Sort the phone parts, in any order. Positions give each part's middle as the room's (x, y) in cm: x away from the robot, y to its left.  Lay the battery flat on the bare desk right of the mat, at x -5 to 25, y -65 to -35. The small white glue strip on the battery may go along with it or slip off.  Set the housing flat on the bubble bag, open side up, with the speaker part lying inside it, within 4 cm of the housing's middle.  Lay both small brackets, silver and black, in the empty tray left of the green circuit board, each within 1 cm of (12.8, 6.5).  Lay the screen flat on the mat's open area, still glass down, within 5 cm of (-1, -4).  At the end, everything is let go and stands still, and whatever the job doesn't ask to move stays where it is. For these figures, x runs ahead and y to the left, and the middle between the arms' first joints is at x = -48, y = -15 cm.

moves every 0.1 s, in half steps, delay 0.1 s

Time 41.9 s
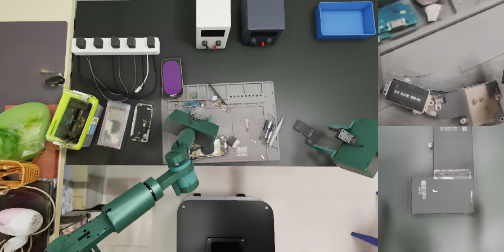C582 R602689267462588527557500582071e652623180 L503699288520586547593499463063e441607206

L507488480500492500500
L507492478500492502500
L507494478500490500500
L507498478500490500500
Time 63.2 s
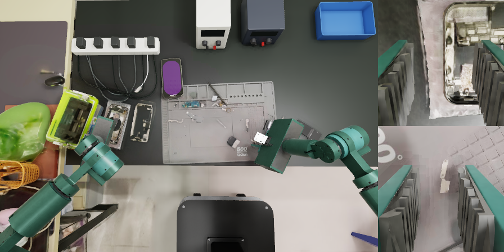C582 R551700263476596512546500589020e609606201 L420695263474596508529500596030e403609200

R500506500
R500504500
R502504500
hold
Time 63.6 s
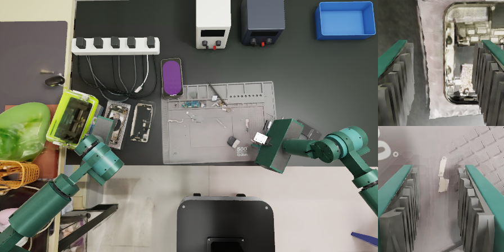C582 R551701263477596512546500589020e609605201 L420695263474596508529500596030e403609200

R500504500
R500504502
R500504500
R500504500
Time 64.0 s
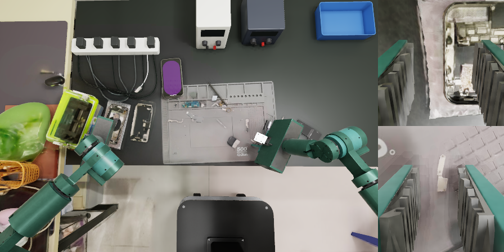C582 R552702264477596512546500589020e609605202 L420695263474596508529500596030e403609200

R500504500
R500504500
R500506500
R500506500e505492510
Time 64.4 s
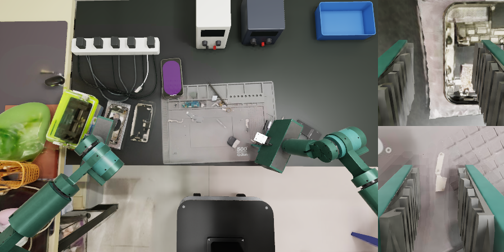C582 R552703264477596512546500589020e609605202 L420695263474596508529500596030e403609200

Re505494510
hold
hold
hold
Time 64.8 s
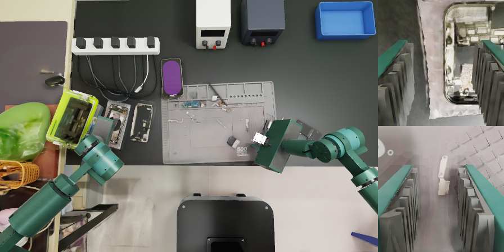C582 R551704263476596512546500589020e609604203 L420695263474596508529500596030e403609200

hold
hold
R498502502
hold
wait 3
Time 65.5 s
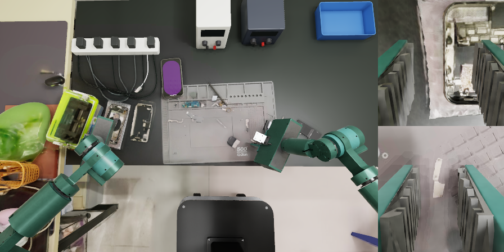C582 R551704264476596512546500589019e609603204 L420695263474596508529500596030e403609200

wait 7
R500500500500500500486
R500500500500500500486
R500500500500502500495
hold
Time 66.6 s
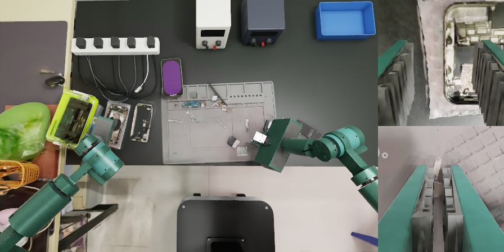C582 R551704264476596512546500589005e609603204 L420695263474596508529500596030e403609200

hold
hold
R500492500500500500505
R500482500
R500480500
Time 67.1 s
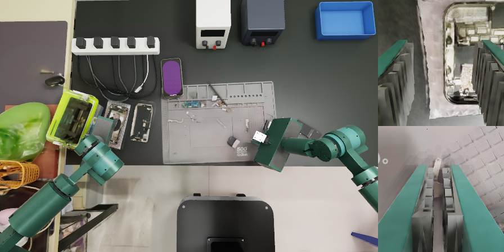C582 R551702265476596513546499589005e609604203 L420695263474596508529500596030e403609200

R500480500
R500480500
R500480498
R502488498
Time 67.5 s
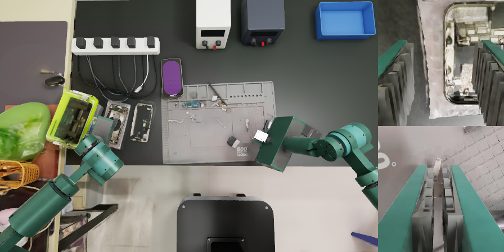C582 R551697265476596513546499589005e610605202 L420695263474596508529500596030e403609200

hold
hold
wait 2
R490500497502494502500e498498502
R466502492506480504500e494496502
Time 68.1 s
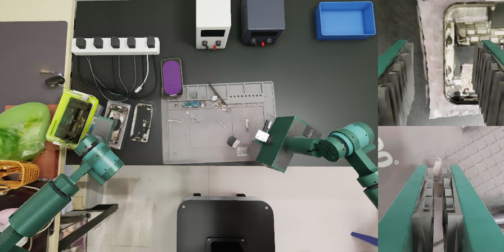C582 R551696265476596513545500589005e611606202 L420695263474596508529500596030e403609200

R439504483514464505500e488492501
R419502474520450505500e484492499
R413502469524442505500e482490499
R415502470526444505500e482490499
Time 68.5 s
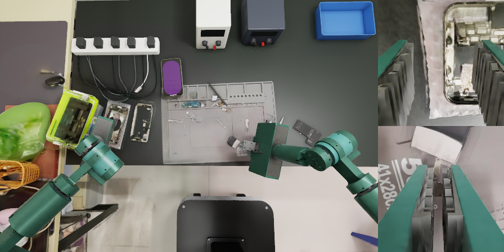C582 R538698260469594515516490598005e609605202 L420695263474596508529500596030e403609200

R425502470526448505500e484490499
R441502475524454503500e486492499
R459502482520466501500e488492499
R474500491512480501500e492494500
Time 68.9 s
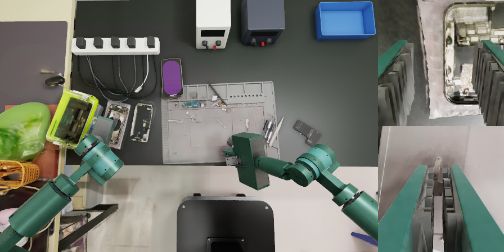C582 R524699254459590518479472594005e606603202 L420695263474596508529500596030e403609200

R490500497504492500500e494496500
hold
hold
hold
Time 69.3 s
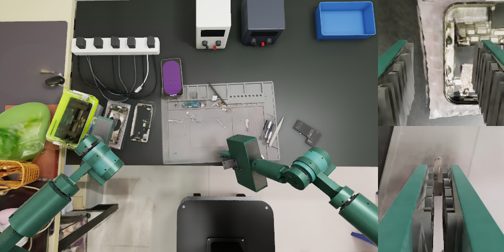C582 R522699253458589519473468591005e605602202 L420695263474596508529500596030e403609200

hold
R500510500
R500516500
R500510498
R500506500
R500506500
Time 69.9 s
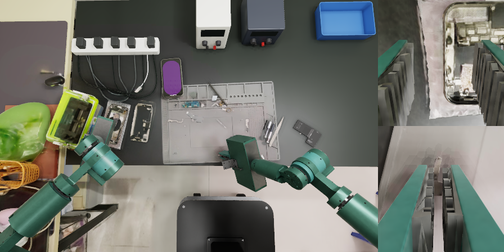C582 R522701253458589519473468591005e604601202 L420695263474596508529500596030e403609200

R498504500
R498502500
R498502500
hold
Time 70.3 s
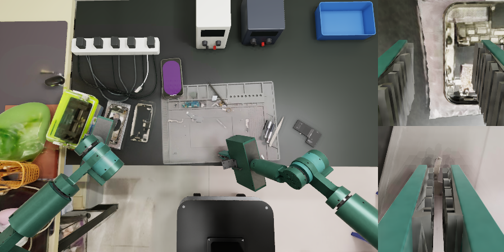C582 R522702253458589518473468591005e602601202 L420695263474596508529500596030e403609200

R500500500500500500514
hold
R500502500500500500496
R500500500500500500491
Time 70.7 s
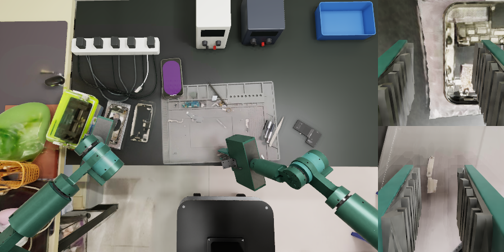C582 R522702254458589519473468591015e602600202 L420695263474596508529500596030e403609200

hold
hold
hold
hold
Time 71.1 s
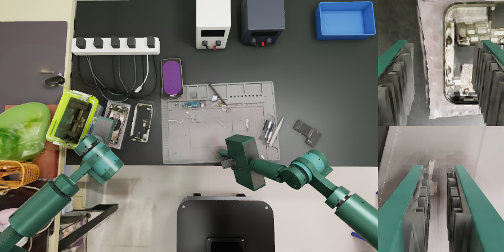C582 R521702254458589519473468591009e602600202 L420695263474596508529500596030e403609200

R500490500
R500480500
R502480500500500500535
R502478500500500500535
R502478500500500498525
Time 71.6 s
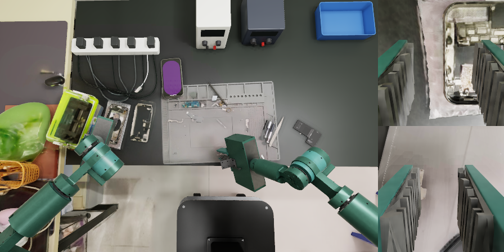C582 R520697254457588519474467591025e605602202 L420695263474596508529500596030e403609200

R502480500500500498514
R502488500
hold
hold
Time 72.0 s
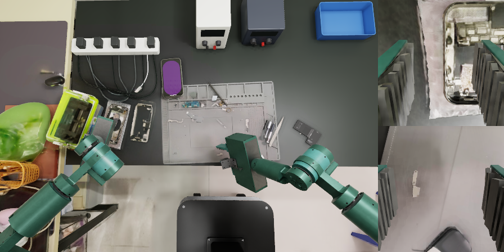C582 R520693254457588519474467591044e607603202 L420695263474596508529500596030e403609200

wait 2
R502500498498502502500e506506498
R510496499494510504500e514512495
R524492501490520505500e526520493
R536486502486526507500e539526490
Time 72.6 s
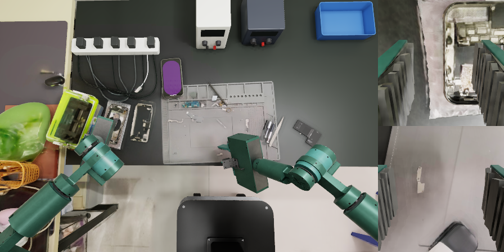C582 R522693254457588519480470593044e610605201 L420695263474596508529500596030e403609200

R550482503482532507500e547530486
R564480503480538507500e553532483
R578476504480542505500e559534477
R590474505482542503500e563534475
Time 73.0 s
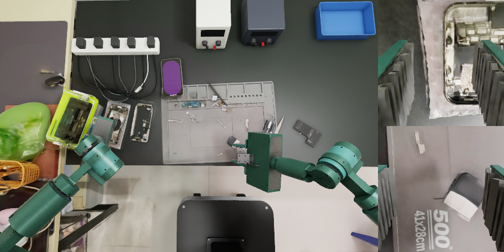C582 R533688255457589518507484598044e620611198 L420695263474596508529500596030e403609200

R596470503484544503500e567530474
R600470497484542501500e566528471
R598472495488538499500e561522473
R590474495492536500500e555518475
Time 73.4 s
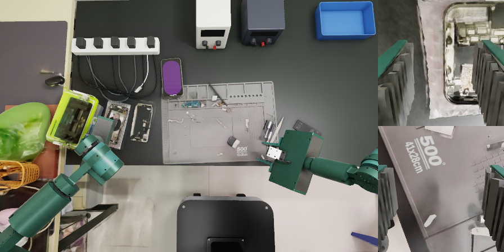C582 R553681255462590520539496592044e633617193 L420695263474596508529500596030e403609200

R577476492494528500500e547514476
R559482491494520498500e533508484
R534490494496512498500e519504491
R512496499e508502494
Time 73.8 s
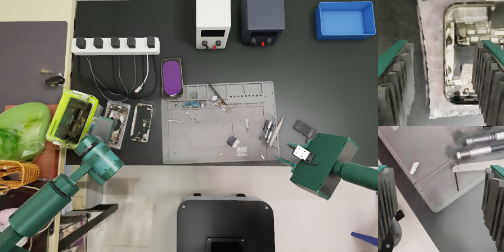C582 R567677254467592523556500583044e642620189 L420695263474596508529500596030e403609200

hold
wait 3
L502500500e500500500
L506502502500504498500e502500500
L514504503498510498500e506502500
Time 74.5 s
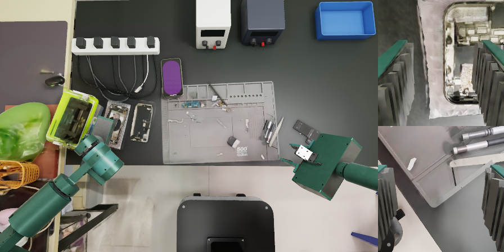C582 R568676254467592523557500582044e642620189 L420695263474596508529500596030e403609200

L520504501496514498500e512502503
L528504503496520498500e516504501
L536506504496524496500e520504503
L542506504494526496500e522504503
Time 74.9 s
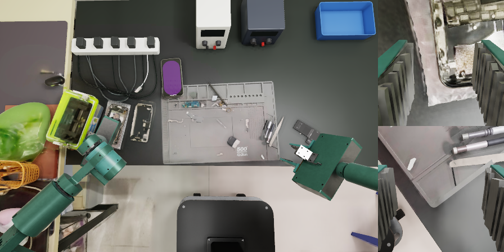C582 R568676254467592523557500582044e642620189 L424696264477597508541502591030e405610200

L546506506494530496500e526504505
L552506505494534496500e528506501
L556506503494538496500e530506502
L562506503494540494500e532506502
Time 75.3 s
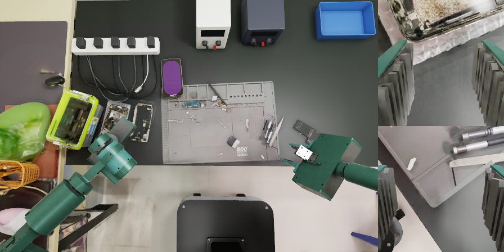C582 R568676254467592523557500582044e642620189 L434698265482598509563505578030e410611201

L564506503494542494500e532504502
L566506503496544494500e534504502
L570504502496546494500e536504500
L572504500496548494500e540504502
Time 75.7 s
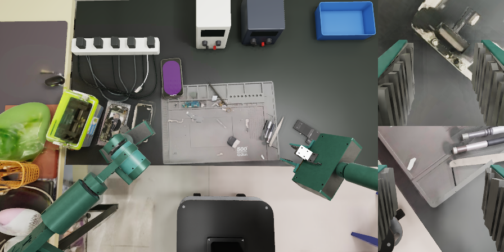C582 R568676254467592523557500582044e642620189 L448699265490599510586504552030e417612201

L576502500498550494500e540502500
L576502498498550494500e542502500
L578500496498550494500e542500500
L578498494500552494500e542500500
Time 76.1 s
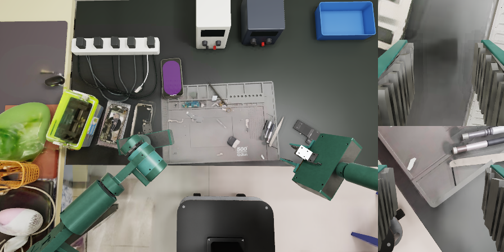C582 R568676254467592523557500582044e642620189 L464699265499599510599500515030e426613201

L578498494502552494500e542500498
L579498492502552494500e542498498
L579496490502552496500e542496498
L577494488502550496500e542496496
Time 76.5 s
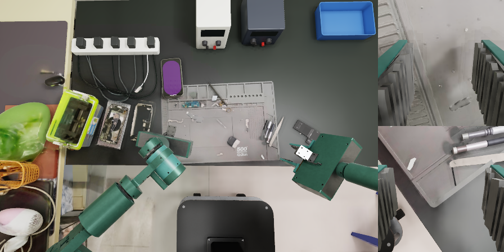C582 R568676254467592523557500582044e642620189 L481699264507599510596496473030e434613200

L575494488504550494500e538498494
L571494488506548494500e534498494
L567494485506546494500e534496494
L565492485504542494500e534496494
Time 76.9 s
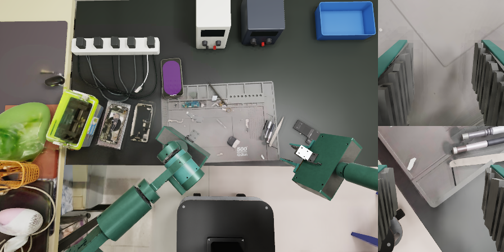C582 R568676254467592523557500582044e642620189 L497698261515598510579494439030e443612199

L561492485506540496500e534494496
L559492485506540496500e530494494
L553492485506536496500e528494495
L549492487506532496500e524496493
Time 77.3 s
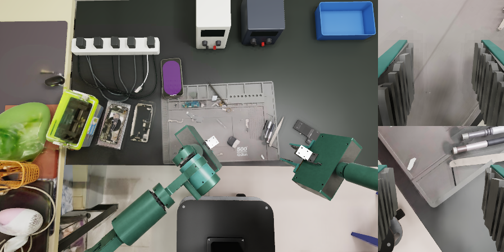C582 R568676254467592523557500582044e642620189 L509696258521597508556495417030e450611198

L543494486506528496500e522496495
L537494490504524496500e518496495
L529496489504520498500e516494497
L524494491504516498500e512496497
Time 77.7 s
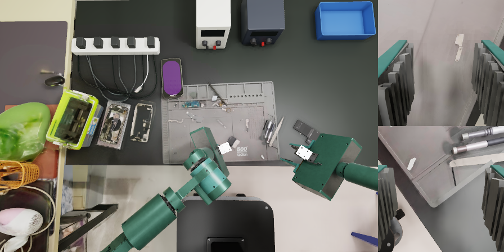C582 R568676254467592523557500582044e642620189 L518695255525597507537497407030e454610197

L518496495502512498500e510496499
L510498499502506500500e506498500
Le502500500
hold
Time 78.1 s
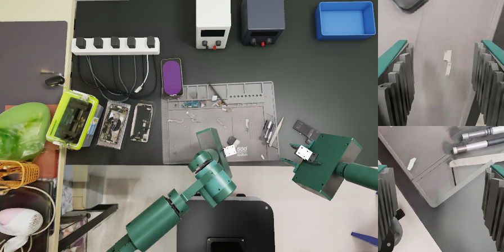C582 R568676254467592523557500582044e642620189 L521694254526596508530499405030e455610197

hold
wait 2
L500506498500500500487
L500512498500500500487
L498514498500500500494
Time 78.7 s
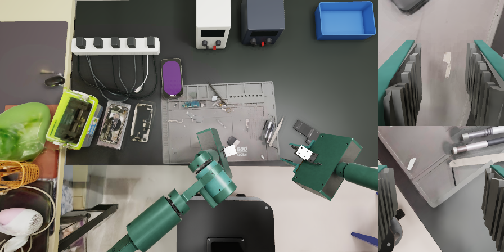C582 R568676254467592523557500582044e642620189 L521695254526596508530499405021e456610197

L498512498
L498510500
L498508500e491496510
L498508498e489496511
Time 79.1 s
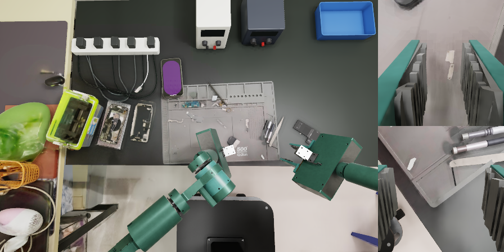C582 R568676254467592523557500582044e642620189 L521698254526596508530500405018e456610196

L496510500
L498508502
L500506500
L500508498
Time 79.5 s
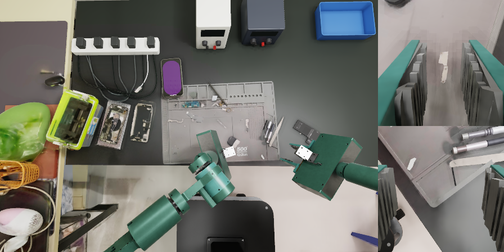C582 R568676254467592523557500582044e642620189 L521699253526596508530499405018e455609197

L500508498
L500508500
L498508500e495496510
L498508500e493494510
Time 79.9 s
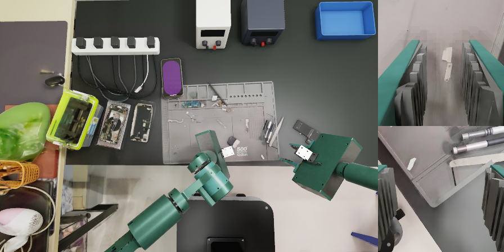C582 R568676254467592523557500582044e642620189 L521701253526596508530499405018e456609197

L498508502
L500506500
hold
hold
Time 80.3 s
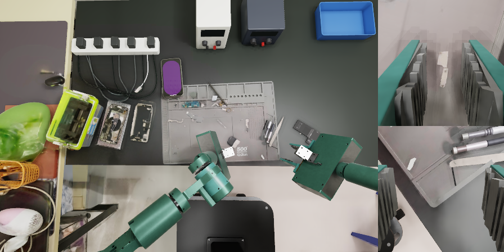C582 R568676254467592523557500582044e642620189 L521702253526596508530499405018e455608198

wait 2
L498502500
L498506502
L498506500
hold
L498502500
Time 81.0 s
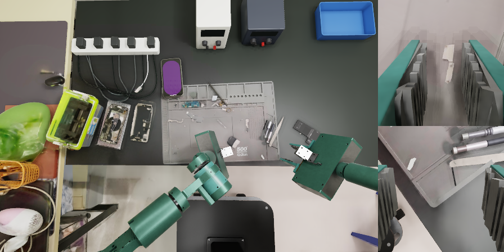C582 R568676254467592523557500582044e642620189 L520704253526596508530499405018e456608198

L500502502
hold
hold
hold
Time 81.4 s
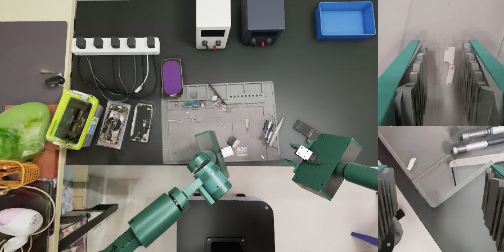C582 R568676254467592523557500582044e642620189 L520704254526596508530499405018e456608198

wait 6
L500500500500500500488
L500500500500500500488
hold
hold
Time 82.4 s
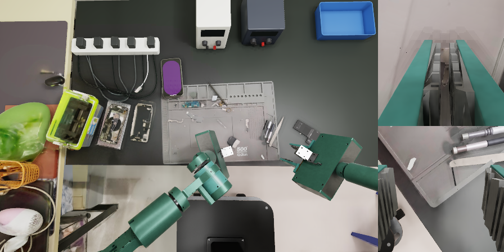C582 R568676254467592523557500582044e642620189 L520704254526596508530500405005e456608198

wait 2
L500492500500500500506
L500482500
L500478500
L500480500
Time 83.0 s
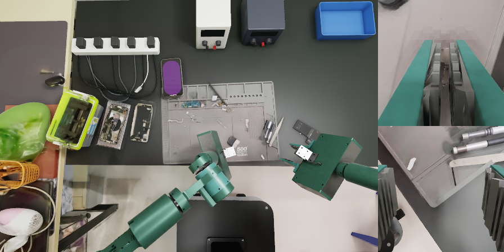C582 R568676254467592523557500582044e642620189 L522701253527596508529499404005e455608199

L498480500
L498480500
L498488500e485498509
Le491496510
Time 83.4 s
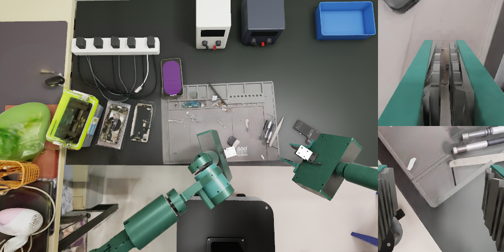C582 R568676254467592523557500582044e642620189 L521697253527596508530499404005e453609199

hold
hold
hold
L493500518500492498500e498500502
L467500560504470496500e492500506
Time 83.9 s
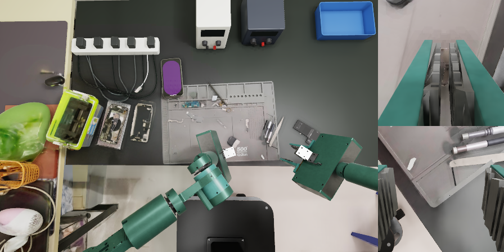C582 R568676254467592523557500582044e642620189 L521697253527596508531499405005e451609200

L432498607508448494500e481502509
L401498633510432493500e477500511
L381498638513424491500e475500513
L371502623511428489500e473502511
